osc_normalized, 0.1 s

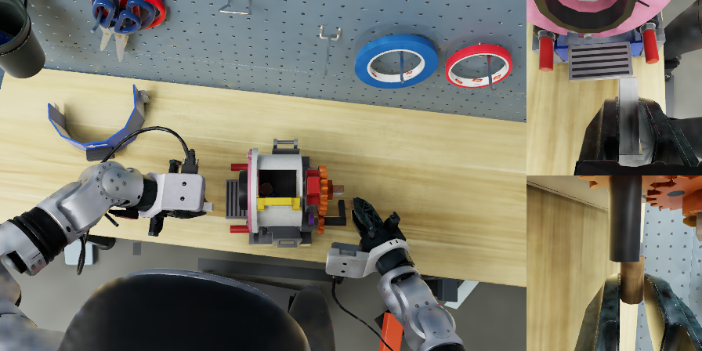R 249 -149 73, 76 45 -47, 49 7 87, 15. L 213 94 85, 4 -63 -78, -100 -6 -1, 13. Camera 105 -19 811, 23 3 -97, 14 -99 0

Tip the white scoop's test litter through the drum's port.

[0.000, 0.000, 0.000, 0.000, 0.000, 0.000, 0.79, -0.007, 0.011, -0.032, 0.017, 0.002, -0.009, 1.00]
